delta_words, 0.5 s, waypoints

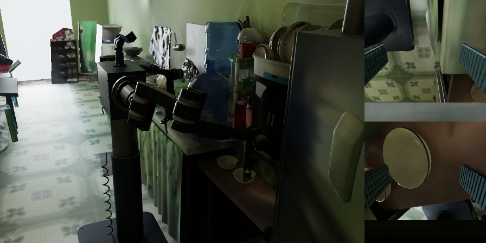R 316 817 1490, 5 86 50, -12 50 -85, 83. L -50 753 1867, 8 98 -20, 94 -1 33, 83. Camera 908, 0 34 94, 100 0 0

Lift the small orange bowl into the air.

R right 0 tipaway 0 open 1 L left 84 down 13 away 122 tipnear 5 ccw 41 tipleft 22 open 1
